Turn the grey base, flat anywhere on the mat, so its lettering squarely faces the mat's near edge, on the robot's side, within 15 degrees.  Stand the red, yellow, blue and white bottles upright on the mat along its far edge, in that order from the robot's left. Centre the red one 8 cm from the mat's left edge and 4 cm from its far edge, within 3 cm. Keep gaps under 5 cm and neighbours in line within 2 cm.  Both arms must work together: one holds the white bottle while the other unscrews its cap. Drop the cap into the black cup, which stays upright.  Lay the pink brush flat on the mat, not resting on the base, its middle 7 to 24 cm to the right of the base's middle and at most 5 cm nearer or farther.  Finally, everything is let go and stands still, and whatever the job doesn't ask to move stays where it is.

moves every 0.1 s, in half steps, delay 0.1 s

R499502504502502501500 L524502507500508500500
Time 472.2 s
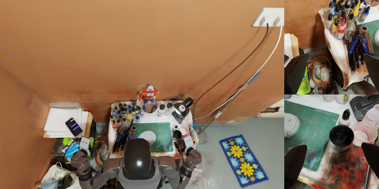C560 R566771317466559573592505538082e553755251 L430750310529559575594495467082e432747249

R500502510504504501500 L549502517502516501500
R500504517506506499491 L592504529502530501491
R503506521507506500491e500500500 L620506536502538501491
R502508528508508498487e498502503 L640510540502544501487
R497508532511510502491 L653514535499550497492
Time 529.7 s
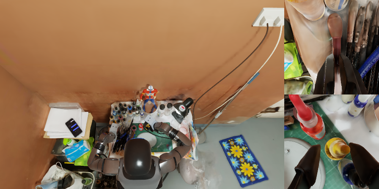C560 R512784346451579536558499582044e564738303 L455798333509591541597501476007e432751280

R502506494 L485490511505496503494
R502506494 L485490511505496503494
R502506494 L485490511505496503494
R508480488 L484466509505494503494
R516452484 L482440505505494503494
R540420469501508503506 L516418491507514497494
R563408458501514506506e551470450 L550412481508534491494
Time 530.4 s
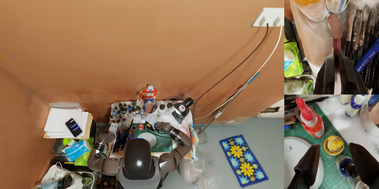C560 R515777345452579537559498581046e568735298 L455791331511591540597500474007e431750281

R595428439505528511500e571466396 L589424473511554488494e482472519
R615448435511538515500 L610442471512562486494e490474529
R630460448519548515500 L628466472506556487494
R623446475528548516500 L643480472502548487494
R634444507535554509500 L642494483497532493494
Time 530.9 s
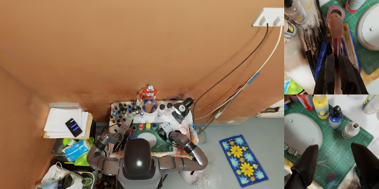C560 R540770329458576550581506559049e579728274 L481779325538585536576493436007e435748288

R653456517532560500500 L634506488493520500494e579508576
R640474511521554497500 L633514497491510503494e594502572
R630490502509550497500 L630520497491506506494
R597498496504538498500 L630526504495500511494
R576504492501530498500 L625530515500494517494
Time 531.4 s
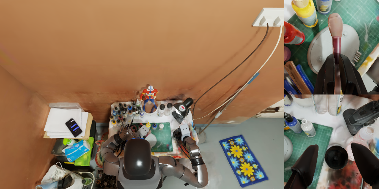C560 R567764332480565574597501525049e576731257 L514780322545586524565487425007e457750301

R546506490499516497500 L617536527507486522494
R527508489497508498500 L609540531512482525494e638466497
R515508489495504497500 L584546533511482522494e614464489
R512510489494504498500 L562552533509484518494
R511510488495504497500 L526556533508486513494
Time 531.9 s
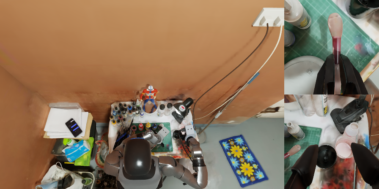C560 R571764332484563576598501519049e576732255 L539788323532590530569499428007e483745303

R511510488494504498500 L513556523507490507494
R508510488494502498500 L500542522506494502494
R508510488494502498500 L500528517506496502494
R508510488494502498500 L498510518507496500494
R508510488495502497500 L498502513506496502494
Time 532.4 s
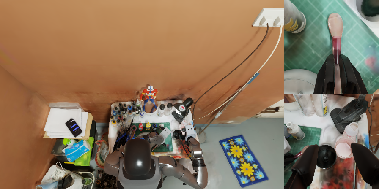C560 R571764332485563576598501519050e576732255 L541798325529591531571501430007e489743301

R508510488495502497500 L498496513
R508510488495502497500 L499496512
R508510488494502498500 L499496512504498501514
R508510488494502498500 L499494512504498501514
R507508490494502498500 L499492512504498501511
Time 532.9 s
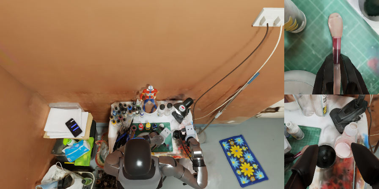C560 R571764332485563576598500519050e576732255 L541798325529591531571501430018e490742300

R507506490 L499494512
R507506490 L499494512
R506506492 L499494512
R505506493 L499494512
R505506493 L492466504
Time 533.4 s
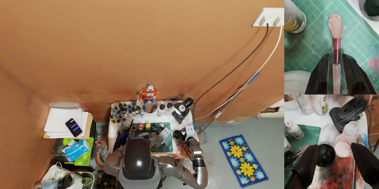C560 R572764332485564576598500519050e576732255 L541798325529591531571502430020e487744301

R504506491 L483440496504498498500
R506508492 L455410481506506477513
R506506492 L429396473512512462513
R505506493 L418396478517514454517
R506506492 L437398476518516452510e394540471
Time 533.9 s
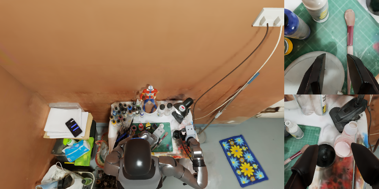C560 R572764332485564576598500519050e576732255 L528784324541584536570496429036e472751301

R506506492 L451424486513512463510e423524474
R506506492 L462440491510508471505
R506506492 L479464498507504483500
R506506492 L491482499504502491500
R503504495 L500492500
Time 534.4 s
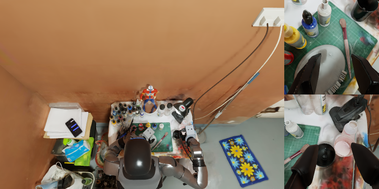C560 R572764331486564575598500519050e576732255 L521774321558572538564489424045e458756297

R503504495 L496498502
R503504495 L495500504
R503504495 L495500504
R503504495 L495500504
R503504495 L495500504
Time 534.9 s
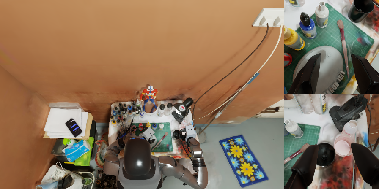C560 R572764331486564575598500519050e576731255 L521773321558572538564489424045e458756297

R503504495 L495500504
R502504497 L495500504
R503504495 L495500504
R503504495 L495500504
R503504495
R502504497
R503504495
R503504495
R503504495
R502504497
R503504495
R503504495
R503504495
R503504495
R503504495
R502502497
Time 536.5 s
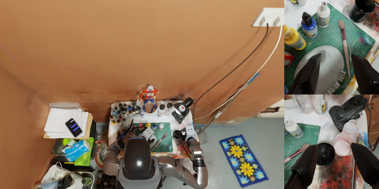C560 R572764331486565575598500519050e576731255 L520773322558572539564488424045e457756297

hold
hold
hold
hold
hold
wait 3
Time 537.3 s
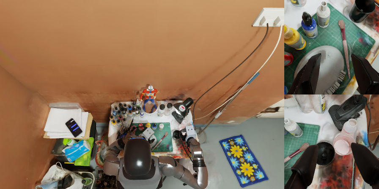C560 R572765331486565575598500518050e576731255 L520773322558572539564488424045e457756297

hold
hold
hold
hold
hold
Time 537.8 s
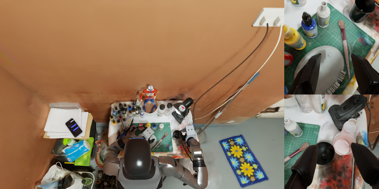C560 R572765331486565575598500518050e576731255 L520773322558572539564488424045e457756297

done
